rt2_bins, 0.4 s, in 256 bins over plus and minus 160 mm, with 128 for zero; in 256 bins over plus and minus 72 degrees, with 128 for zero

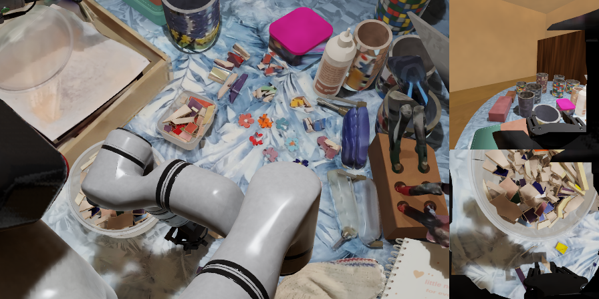R 246 -72 41, 19 -20 -96, 98 12 17, 27. L 426 311 241, 92 -29 -27, -30 -95 1, 62. Camera 70 -263 959, 31 27 -91, 65 -76 0

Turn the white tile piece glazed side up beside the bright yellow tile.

0 140 121 127 105 136 176 141 128 128 128 128 128 128 0
